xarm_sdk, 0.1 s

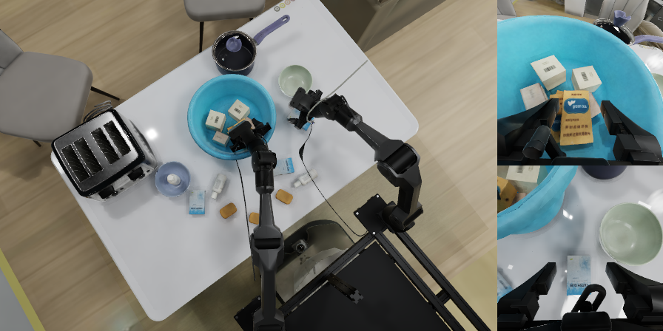R 511 -251 74, 41 14 -90, 37 -93 3, 81. L 573 -49 93, 71 -19 -68, -11 -98 16, 65. Camera 299 137 1258, 13 -10 -99, -61 -80 0
right.set_servo_cartesian([511.2, -251.2, 74.4, 178.3, -25.6, 22.3])
right.set_gripper_position(785)
left.set_servo_cartesian([572.6, -49.2, 92.9, 166.9, -45.9, 2.9])
left.set_gripper_position(630)

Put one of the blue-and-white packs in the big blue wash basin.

right.set_servo_cartesian([507.2, -249.8, 62.8, 180.1, -24.1, 21.4])
right.set_gripper_position(789)
left.set_servo_cartesian([576.6, -48.2, 107.2, 167.6, -48.5, 1.8])
left.set_gripper_position(638)
